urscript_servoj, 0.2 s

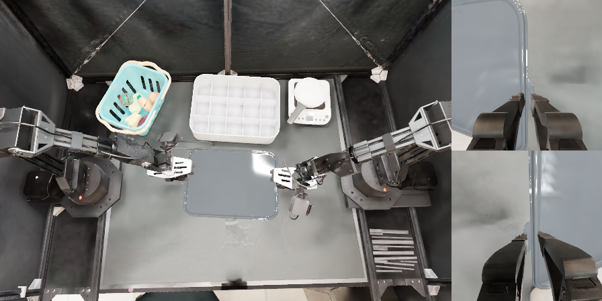R joints 6 -6 52 -9 26 -71, -15 -156 49, 2 35 -94, 8 93 35, 20. L joints 4 -7 51 -3 26 -78, 12 154 52, -3 -35 -94, 8 93 -35, 16. Camera -271 22 1069, 35 -1 -94, -3 -100 0
servoj([0.1061, -0.1129, 0.9017, -0.1644, 0.4480, -1.2471]) # right
rq_move(184) # right
servoj([0.0670, -0.1196, 0.8953, -0.0547, 0.4562, -1.3688]) # left
rq_move(196) # left

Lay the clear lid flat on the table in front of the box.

servoj([0.1225, -0.0526, 0.9104, -0.2462, 0.3844, -1.1455]) # right
rq_move(216) # right
servoj([0.0608, -0.0636, 0.9134, -0.0484, 0.3781, -1.3692]) # left
rq_move(243) # left
